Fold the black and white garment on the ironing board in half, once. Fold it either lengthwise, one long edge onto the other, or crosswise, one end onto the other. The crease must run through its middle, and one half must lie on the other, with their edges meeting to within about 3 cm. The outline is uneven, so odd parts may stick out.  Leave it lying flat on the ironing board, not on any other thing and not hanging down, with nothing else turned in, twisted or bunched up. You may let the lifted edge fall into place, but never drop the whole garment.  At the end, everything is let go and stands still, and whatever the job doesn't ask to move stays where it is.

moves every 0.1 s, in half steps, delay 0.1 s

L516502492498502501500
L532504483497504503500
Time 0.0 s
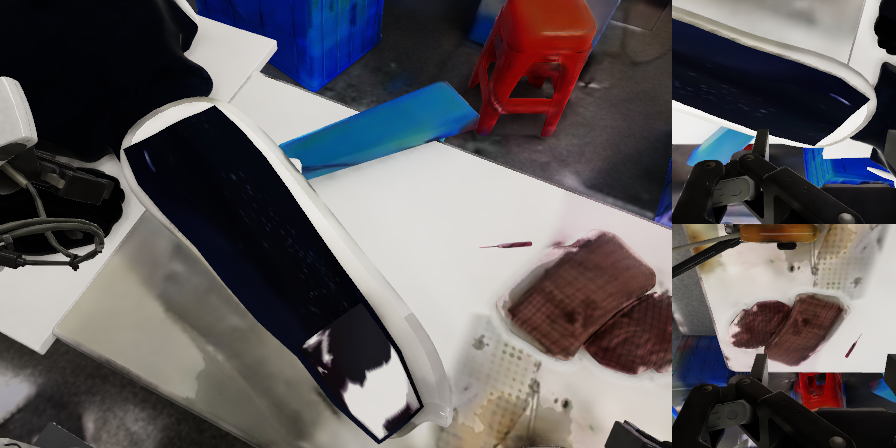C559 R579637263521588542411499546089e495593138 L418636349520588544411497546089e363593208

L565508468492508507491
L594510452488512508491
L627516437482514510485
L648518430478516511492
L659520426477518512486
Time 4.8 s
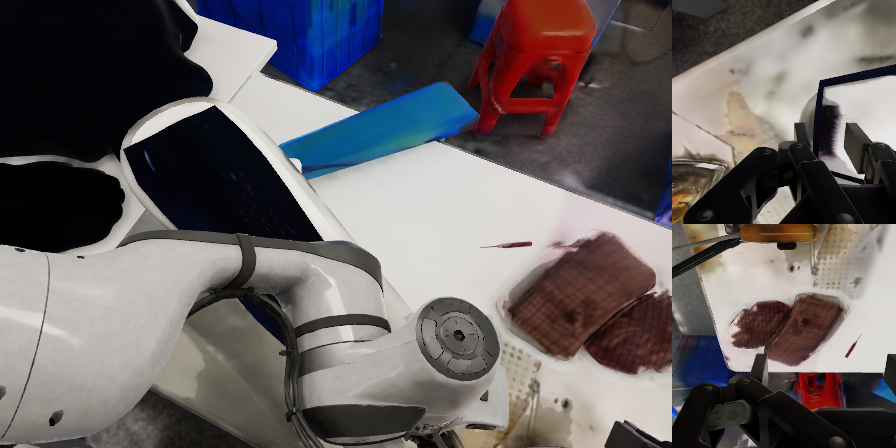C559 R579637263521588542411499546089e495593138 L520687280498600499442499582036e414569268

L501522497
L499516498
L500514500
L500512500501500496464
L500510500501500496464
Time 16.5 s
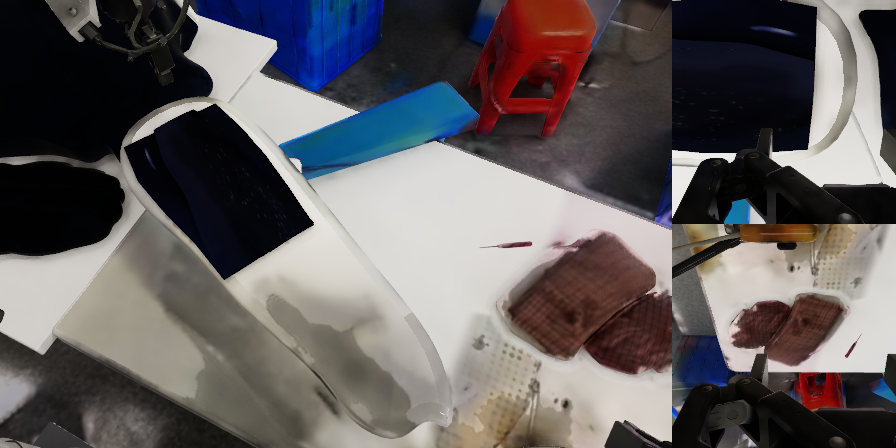C559 R579637263521588542411499546089e495593138 L425652414501600499442501581084e400574298

L497496497
L497496497
L497498497
L499498496
L499498496
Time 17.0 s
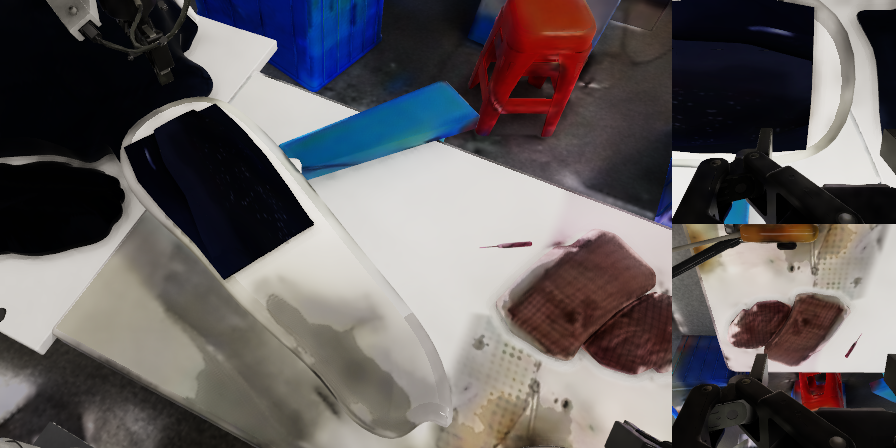C559 R579637263521588542411499546089e495593138 L425652415500600499442501582084e400574298

L499498496
L501498496
L501498496
L501498496
L501498496
L501500496
L501500496
L501502496
L501502496
L499504496
L499502498
L499502498
hold
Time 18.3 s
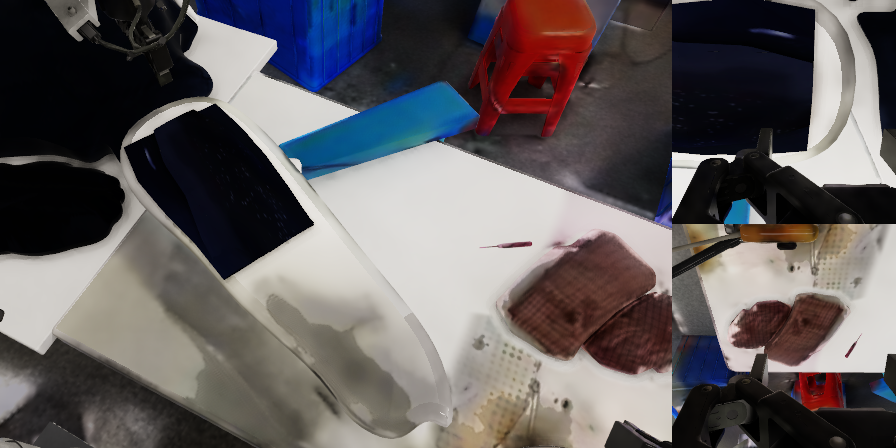C559 R579637263521588542411499546089e495593138 L425652414500600499442501582084e400574298

done
